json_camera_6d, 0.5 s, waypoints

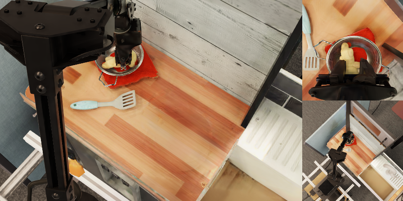R -54 -88 744, 0 45 89, -9 -89 45, 27. Camera 660, 0 -45 -89
{"arm": {"position": [-0.054, -0.088, 0.744], "rotation": [-0.996, 0.083, -0.038, -0.091, -0.887, 0.453], "gripper": 0.027}}

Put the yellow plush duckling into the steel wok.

{"arm": {"position": [-0.054, -0.085, 0.751], "rotation": [-0.995, 0.088, -0.040, -0.097, -0.888, 0.449], "gripper": 0.043}}
